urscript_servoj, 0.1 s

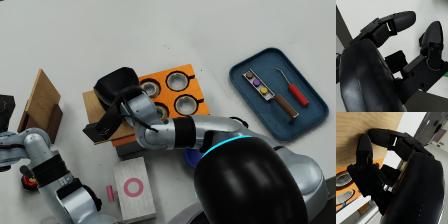R joints -68 5 55 21 -63 63 50, 337 91 129, 4 -1 -100, 93 37 3, 0, tips 14 85 126, 15 87 126, -36 41 63. L joints -50 33 8 29 69 71 -53, 364 316 119, 29 -43 -85, -52 -82 24, 22, tips 4 -74 129, 5 -99 129, -41 -45 60. Camera -69 135 950, 40 -17 -90, -39 -92 0
servoj([-1.1946, 0.0858, 0.9609, 0.3676, -1.1041, 1.1051, 0.8753]) # right
rq_move(255) # right
set_thumb([0.014, 0.085, 0.126]) # right
set_index([0.015, 0.087, 0.126]) # right
set_middle([-0.036, 0.041, 0.063]) # right
servoj([-0.8706, 0.5701, 0.1419, 0.5046, 1.2084, 1.2395, -0.9238]) # left
rq_move(196) # left
set_thumb([0.004, -0.074, 0.129]) # left
set_index([0.005, -0.099, 0.129]) # left
set_middle([-0.041, -0.045, 0.060]) # left

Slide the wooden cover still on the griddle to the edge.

servoj([-1.2160, 0.0866, 0.9709, 0.3622, -1.1051, 1.1131, 0.9265]) # right
servoj([-0.8706, 0.5701, 0.1409, 0.5046, 1.2086, 1.2412, -0.9241]) # left
rq_move(178) # left
set_thumb([0.004, -0.074, 0.128]) # left
set_index([0.005, -0.098, 0.129]) # left
